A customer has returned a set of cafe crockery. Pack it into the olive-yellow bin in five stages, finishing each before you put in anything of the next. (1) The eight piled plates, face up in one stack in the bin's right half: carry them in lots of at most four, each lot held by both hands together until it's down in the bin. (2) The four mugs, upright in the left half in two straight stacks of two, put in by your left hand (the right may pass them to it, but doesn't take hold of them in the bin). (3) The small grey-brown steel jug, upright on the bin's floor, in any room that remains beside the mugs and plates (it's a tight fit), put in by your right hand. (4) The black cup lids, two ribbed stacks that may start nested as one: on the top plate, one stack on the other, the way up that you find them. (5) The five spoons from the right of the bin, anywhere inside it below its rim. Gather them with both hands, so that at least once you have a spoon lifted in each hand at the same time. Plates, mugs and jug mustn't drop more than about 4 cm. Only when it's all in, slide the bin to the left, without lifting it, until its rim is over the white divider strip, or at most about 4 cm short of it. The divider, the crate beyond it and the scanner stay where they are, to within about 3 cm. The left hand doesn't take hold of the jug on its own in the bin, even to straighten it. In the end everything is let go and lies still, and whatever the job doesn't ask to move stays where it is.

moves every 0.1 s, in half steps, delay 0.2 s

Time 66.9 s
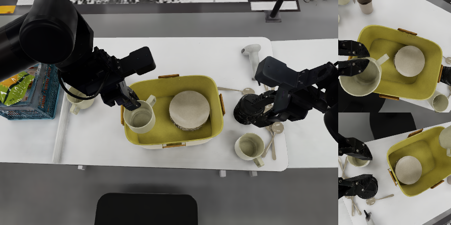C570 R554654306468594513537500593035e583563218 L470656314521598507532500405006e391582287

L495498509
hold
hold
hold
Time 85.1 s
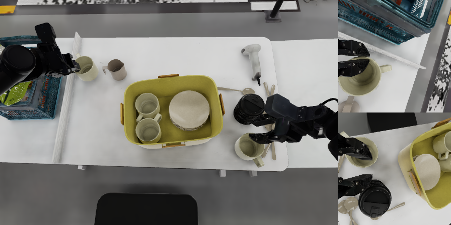C570 R563685301459590516536499593035e582569228 L392692372484590540594502533007e372598277

L509380509
L509376509e470480497
L518388500504508498494e473486495
L529404491504512496494
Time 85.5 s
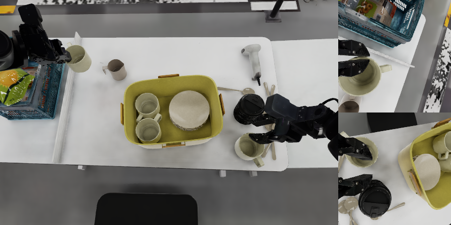C570 R563685301459590516536500593035e582569228 L392669372484590540594502533007e363594276

L556442464502528498494
L581464447502542500494
L597486429500548500494
L600496423500552500494
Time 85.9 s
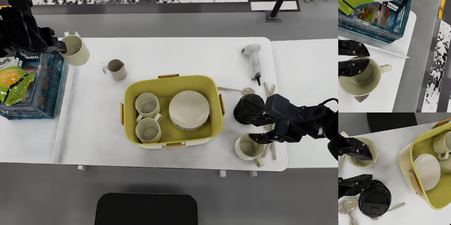C570 R563685301459590516536500593035e582569228 L402656366493590543599501515007e358592274

L602500419500554500494
L598498421500552500494
L600498423500552500494
L600498423500552500494
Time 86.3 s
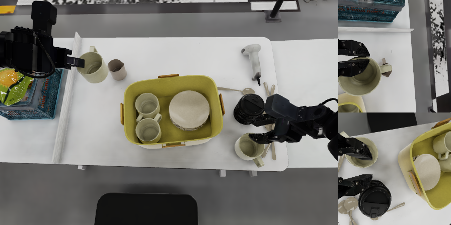C570 R563685301459590516536500593035e582569229 L423656349510590542597500477007e357593272

L602496423500552500494e527512509
L601496425502552500494e534514512
L602496423500552498494
L600496421500552500494
